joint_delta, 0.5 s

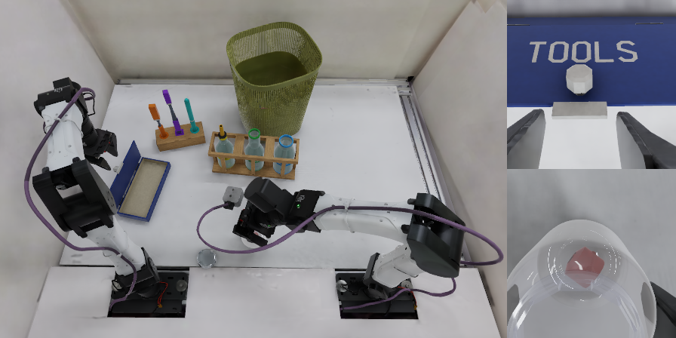R joints 65 85 53 -20 -5 -7, 141 26 86, 17 59 -79, 96 -28 0, 71. L joints 23 103 97 -78 -8 -54, 311 431 162, 4 16 -99, 98 -21 0, 40. Camera -167 14 940, 50 1 -87, 0 -100 -1

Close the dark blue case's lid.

R500500500500501500495 L495491425564498497501
